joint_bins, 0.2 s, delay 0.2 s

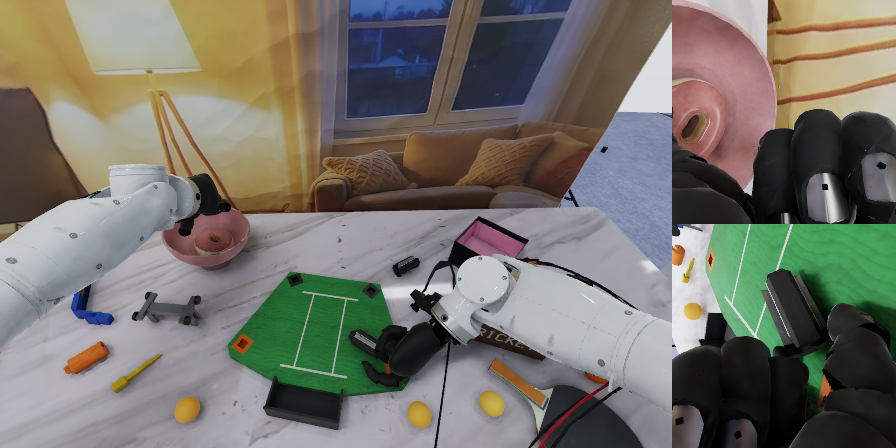R joints -38 -58 5 -56 -150 19 -75, 422 -75 37, 50 61 -61, 77 -63 0, 47, tips -65 -103 192, -54 -162 206, -50 -116 104, -25 -109 113, -14 -106 107. L joints 33 -60 -31 -49 107 -28 -10, 699 325 161, 32 56 -76, 87 -49 0, 85, tips -54 87 212, -40 192 218, -23 116 122, -2 110 119, 11 106 111. Camera 164 -9 619, 72 1 -69, 0 -100 -2

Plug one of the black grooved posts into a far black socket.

128 127 127 131 128 130 126 14 134 122 127 135 138 124 128 128 128 128 128 128 128 128 128 128 128 128 128 128 128 128 234 128 128 128 128 128 128 128 128 128 128 128 128 128 128 128
